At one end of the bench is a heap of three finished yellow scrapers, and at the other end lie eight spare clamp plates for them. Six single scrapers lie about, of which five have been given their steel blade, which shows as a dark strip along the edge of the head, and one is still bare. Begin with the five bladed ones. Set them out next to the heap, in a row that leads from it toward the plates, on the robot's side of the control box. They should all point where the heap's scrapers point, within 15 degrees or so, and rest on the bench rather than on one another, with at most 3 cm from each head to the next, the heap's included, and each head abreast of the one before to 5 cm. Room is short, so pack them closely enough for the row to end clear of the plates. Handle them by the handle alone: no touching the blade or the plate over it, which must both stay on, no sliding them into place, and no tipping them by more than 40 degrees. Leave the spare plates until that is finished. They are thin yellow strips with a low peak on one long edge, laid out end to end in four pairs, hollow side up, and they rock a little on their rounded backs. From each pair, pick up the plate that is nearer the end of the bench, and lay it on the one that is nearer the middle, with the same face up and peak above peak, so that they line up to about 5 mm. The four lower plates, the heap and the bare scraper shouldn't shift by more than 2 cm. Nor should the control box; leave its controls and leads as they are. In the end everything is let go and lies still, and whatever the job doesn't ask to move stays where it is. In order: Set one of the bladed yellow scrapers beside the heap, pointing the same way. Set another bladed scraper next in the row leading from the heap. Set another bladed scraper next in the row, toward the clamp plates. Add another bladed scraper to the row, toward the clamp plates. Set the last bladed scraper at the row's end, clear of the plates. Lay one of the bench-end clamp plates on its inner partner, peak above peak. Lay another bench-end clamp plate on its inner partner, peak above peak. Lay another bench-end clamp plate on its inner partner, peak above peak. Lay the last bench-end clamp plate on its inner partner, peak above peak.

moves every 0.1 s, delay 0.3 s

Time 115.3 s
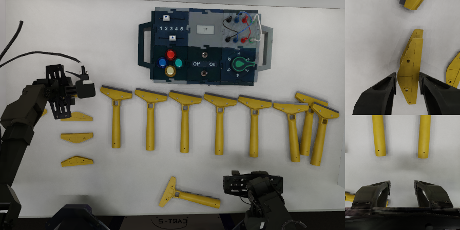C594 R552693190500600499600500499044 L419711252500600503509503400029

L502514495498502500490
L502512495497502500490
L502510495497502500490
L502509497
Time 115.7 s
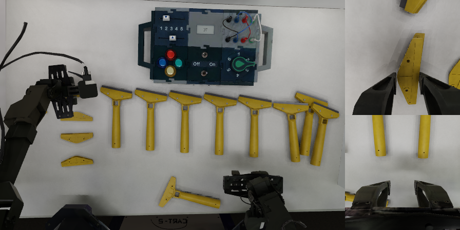C594 R552693190500600499600500499044 L419714252500600503509503400029

L502508498
L502507498
L501505499
L501503501
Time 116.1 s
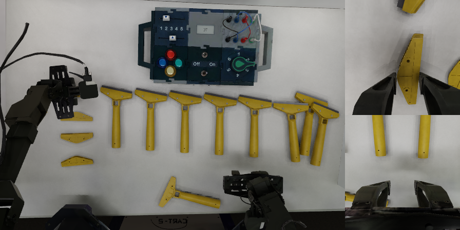C594 R552693190500600499600500499044 L420715251500600501508501400029

hold
hold
hold
hold
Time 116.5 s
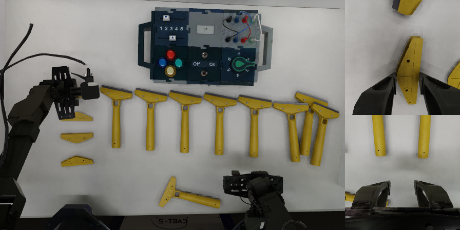C594 R552693190500600499600500499044 L420716251500600501507501400029

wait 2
L501502500
L501504500
L501504500500500500514
L500502500500500500514
L500501501501500500510
hold
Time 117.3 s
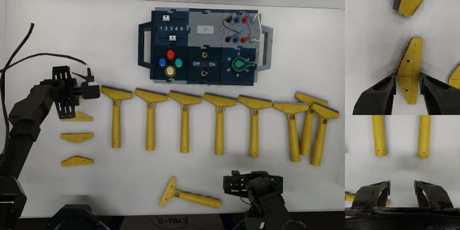C594 R552693190500600499600500499044 L420717251500600500507500400032

hold
hold
hold
L499487498500499500510
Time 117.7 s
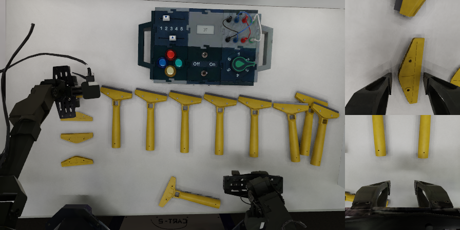C594 R552693190500600499600500499044 L420717251500600501507501400041

L497475497500499500510
L485472491500498500506
L472475486500497500500
L470484484500496500500
L466489483500496500500
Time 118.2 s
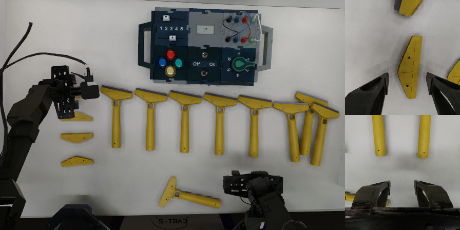C594 R552693190500600499600500499044 L420712250500600501506501400051

L465493480500496500500
L474494485500497500500
L472495485501496500500
L469497482501496500500
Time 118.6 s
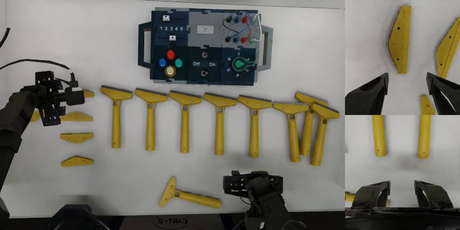C594 R552693190500600499600500499044 L409709245500600500509500400051

L466498481500496500500
L464498480500495500500
L468499481500495500500
L471500482500496500500
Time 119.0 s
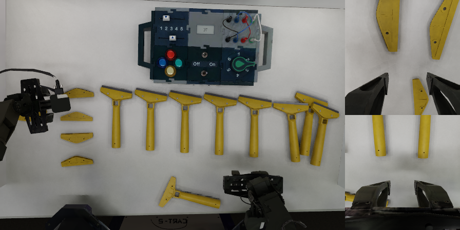C594 R552693190500600499600500499044 L397709239500600501513501401051

L481499488500497500500
L484501489500497500500
L486502490500497500500
L487503490500497500500
